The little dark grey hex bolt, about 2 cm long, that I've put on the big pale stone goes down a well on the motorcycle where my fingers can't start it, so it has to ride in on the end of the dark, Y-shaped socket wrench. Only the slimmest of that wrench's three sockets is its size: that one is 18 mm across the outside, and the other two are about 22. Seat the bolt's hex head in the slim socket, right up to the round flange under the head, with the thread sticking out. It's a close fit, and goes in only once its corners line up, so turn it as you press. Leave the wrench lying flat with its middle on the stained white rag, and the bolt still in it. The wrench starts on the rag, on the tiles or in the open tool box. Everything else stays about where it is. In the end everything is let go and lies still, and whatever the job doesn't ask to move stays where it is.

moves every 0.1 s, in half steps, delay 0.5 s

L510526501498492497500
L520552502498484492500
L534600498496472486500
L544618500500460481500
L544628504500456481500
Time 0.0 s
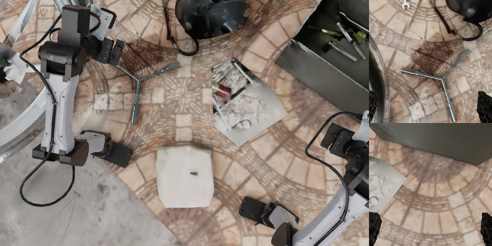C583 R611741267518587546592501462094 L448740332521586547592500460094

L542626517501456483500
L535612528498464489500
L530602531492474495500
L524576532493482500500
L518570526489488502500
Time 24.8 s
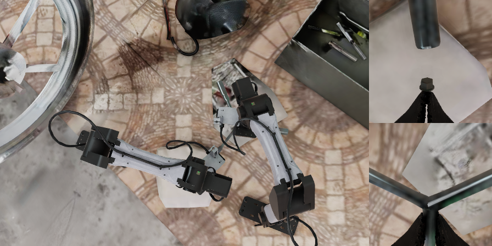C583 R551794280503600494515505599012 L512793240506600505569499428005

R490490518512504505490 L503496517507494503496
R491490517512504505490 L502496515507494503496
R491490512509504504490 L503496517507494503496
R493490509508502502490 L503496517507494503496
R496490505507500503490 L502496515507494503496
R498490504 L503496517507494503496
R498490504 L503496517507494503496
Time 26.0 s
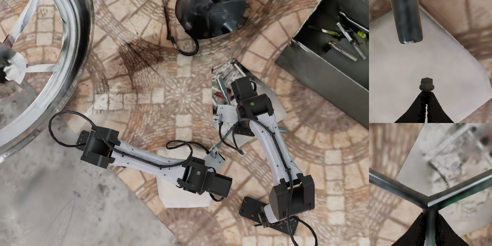C583 R550794282502600498517502599012 L512793240506600505569499428005

R498488501 L503496517507494503496
R498488501 L503494517507494503496
R498488501 L502496515505494501496
R498490501 L498498513505494501496
R498490501 L496498509
R498490501 L497498507
R498490501 L497498507
R498490501 L499498505
R498490501 L499498505
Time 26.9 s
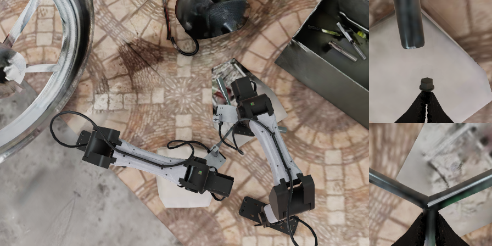C583 R550794282502600498517502599012 L513792241505600507570501429005

R498490501 L499498505
R498490501 L499498505
R498492501 L500498504
R498494501 L499498505
L500498504
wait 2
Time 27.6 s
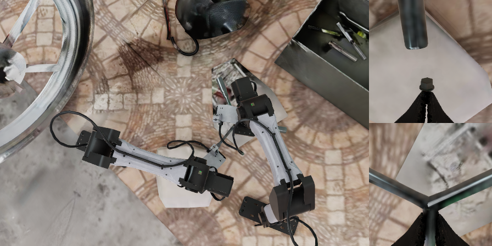C583 R550793282502600499517501599012 L513792242505600507571501429005

hold
hold
hold
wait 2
L501502506
L506502510500496500496
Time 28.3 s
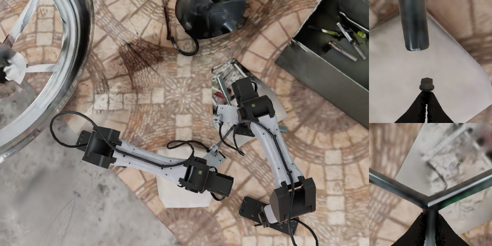C583 R550793282501600500517500599012 L512792242505600508571502430005

L509502515
L509502515500494500496
L509502515
L508502509500496500496
L505502504
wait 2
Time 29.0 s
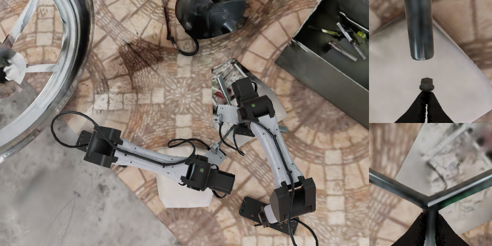C583 R550793282501600500517500599012 L514792245504600508574503432005

hold
L506498506499498498496
L509498511
L513498513499494498496
L511500510
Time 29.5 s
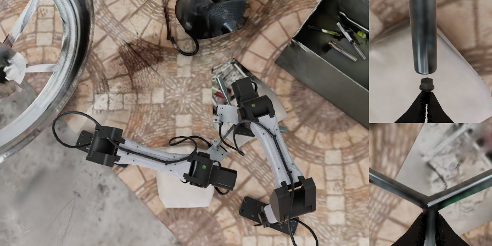C583 R550793282501600500517500599012 L515793246504600509575503434005

L510500508
L510502508500496500496
L512500512
L513500511
R501500495 L514498508
R502500492 L515498505499498494496
R502500492 L514498503499498494496
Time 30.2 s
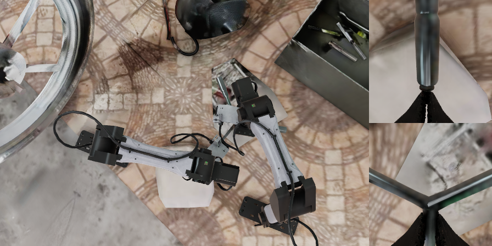C583 R550793282501600500517500599012 L516793248504600509577503436005

R504500491 L514498503499498494496
R504500491 L514498503499498494496
R504500491 L514498503499498494496
R502500492 L514498503499498494496
R502500492 L514498503499498494496
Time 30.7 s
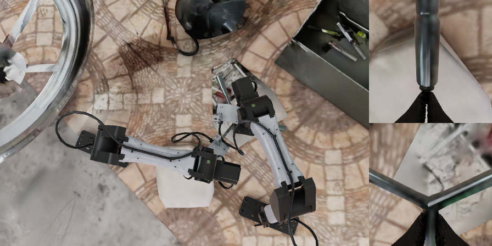C583 R550793283500600502517498599012 L516793249502600509577504437005

R504500491 L514498503499500494496
R504500491 L513498502500500493496
R503500489 L510498501
R503500489 L510498501
R503500489 L510498501
R503500489 L510498501
R503500489 L510498501
R503500489 L510498501
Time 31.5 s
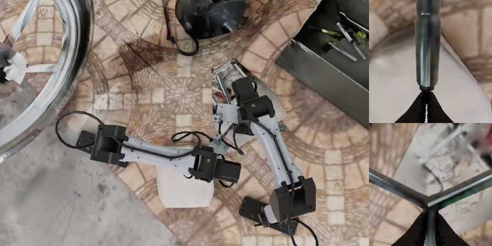C583 R550793283500600502517498599012 L516793249502600508578504437005

R503500489 L508498502
R501500490 L508498502
R501500490
R499500494
R498500492
R498500492
R499500494
R499500494
R498500492
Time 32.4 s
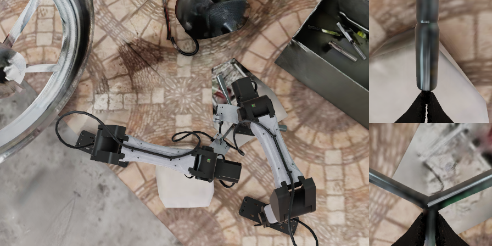C583 R550793283502600502516498599012 L517793250504600509578502438005

R498500492
R498500492
R498500492
R499500494
R499500494 L502500503
R499500494 L506502506500498500496
R499500494 L507504508
R499500494 L507504508
R499500494 L507504508
R499500494 L507504508
R499500494 L507504508
R499500494 L507502508
R498500492 L508502505
R498500492 L508502505
R496500493 L508502505
R496500493 L507502503
R498500492 L507502503
R498500492 L507502503
R496500493 L508502505
R496500493 L508502505
R496500493 L507502503
R496500493 L507502503
R496500493 L503502501500500500540
R497500495 L498500497500500500540
L496502498500500500540
R501500513506500499490 L486502488499502505540
R505500525511502496490 L481502483497504507540
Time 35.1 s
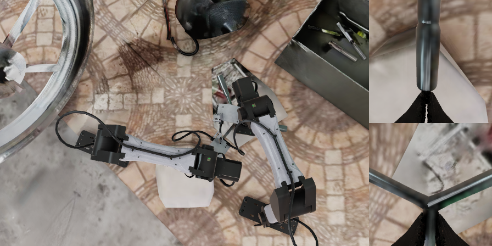C583 R551793283502600502517498599012 L517793250504600508579502438005

R507500531513502495490 L476504484496504509526
R508502533515502494490 L476504484496504509509
R508502533515500494490 L475504482496504509500
R508502533515500494490 L475504482496504509500
R508502533515500494490 L474504483497504511500
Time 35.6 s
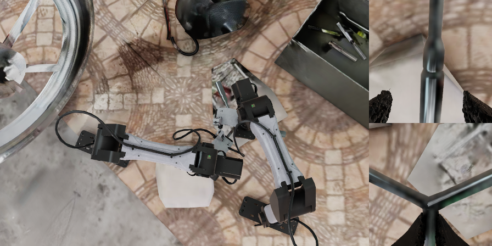C583 R549793278499600494516506598012 L521793252508599510580499439084

R508502533515500494490 L474504483497504511500
R508502533515500494490 L474504483497504511500
R508502533515502494490 L474504483495504512500
R508502533513502495490 L474504483495504512500
R506500529512502497490 L473504481495504512500
R505500525511500496490 L473504481495504512500
R505500525511500496490 L473504481495504512500
R505500525510500497490 L473504481495504512500
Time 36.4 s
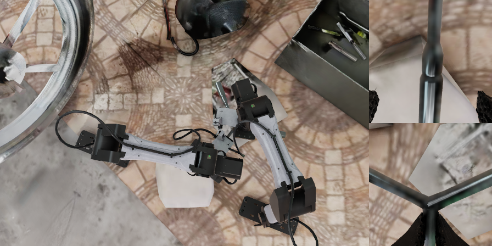C583 R549793278500600494516506598012 L521793252509599510580499439093

R505500525511500498490 L473504481495504512500
R505500525511500498490 L474504483494504510500
R504500523511500498490 L476504487496502509500
R504500523511500498490 L480502486496502509500
R504500523510500497490 L480502486495502508500
R504500523510500497490 L482502485495502508500
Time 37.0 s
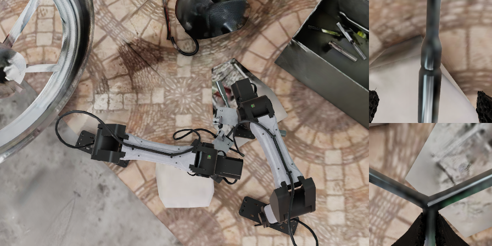C583 R550793279500600495517505599012 L521793252509599510580499439093

R504500523510500497490 L485502486495502508500
R504500523510500497490 L485502486497502507500
R504500523510500497490 L485502486496502505500
R503500521508500498490 L486502485496502505500
R503500517506500499490 L486502485494502506500
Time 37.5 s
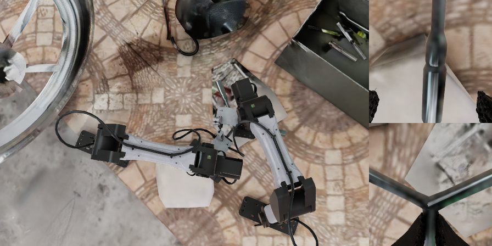C583 R550793279500600495517505599012 L520793252507599510580501439093

R501500513 L487502487494502506500
R502500511 L487502487494502506500
R501500509 L487502487496502505500
R501500509 L486502488496502505500
R501500509 L486502488496502505500
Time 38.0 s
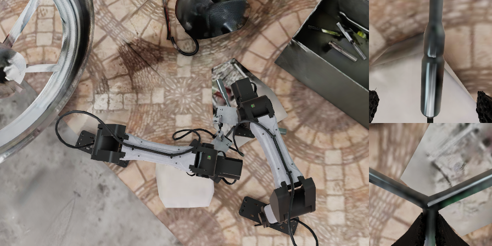C583 R550793281501600498517502599012 L520793252507599510579501439093

R501500509 L486502488496502505500
R502502508 L487502487496502505500
R501502506 L487502487494502506500
R501502506 L487502487494502506500
R501502506 L487502487494502506500
R501502506 L486502488496502505500
R501502506 L486502488496502505500
R501502506 L487502489496502505500
R501502506 L487502489496502505500
R501502506 L488502491
R502502503 L488502491
R501504502 L488502491
R500504500 L488502491
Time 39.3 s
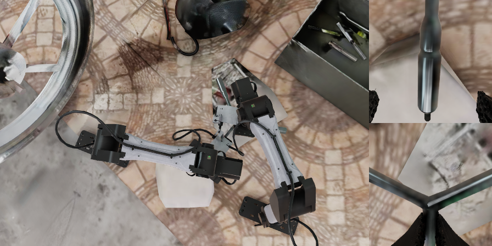C583 R550792281501600499517501599012 L520793252507599510579501439093

R500504500 L488502491
R500504500 L489502493
R503504501 L491502493
R501504502 L493502497
R500504500 L496502500
L497502502
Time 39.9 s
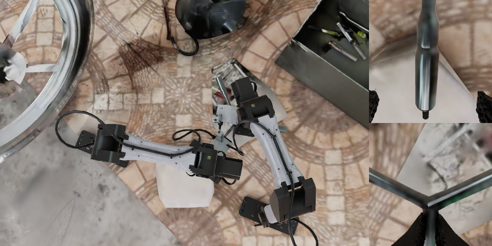C583 R550792282501600500516500599012 L519793251506599509579501439093

L497502502
hold
R503504510500504500490 L492490502
R508504521500508500490 L488478503
R513506541500516500490 L480456505501500497500
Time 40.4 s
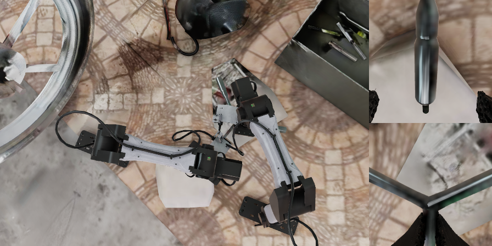C583 R550792282501600499517500599012 L518793250505600508579501438093

R523508558500524500490 L475434505500500493500
R533518571500532500490 L472414507499500487500
R538526573498534501490 L472402507498500485500
R536544565498532501490 L474414506499500487500
R532558558500528500490 L476432507498500489500
R521574543500522500490 L482458506500500493500
R513584534501516502490 L492472502
R507582524503510501490 L499478503500500493500
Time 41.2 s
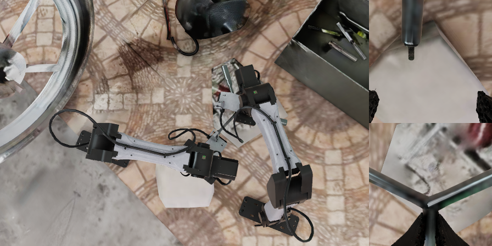C583 R554796295501600500530500595012 L513783251506599508579500438093

R506582510503508501490 L503480501500500493500
R507574496498506501490 L504480500499500494500
R508568493 L504480500498500492500
R508556493 L504478500499500491500
R507548491 L507480500499500491500
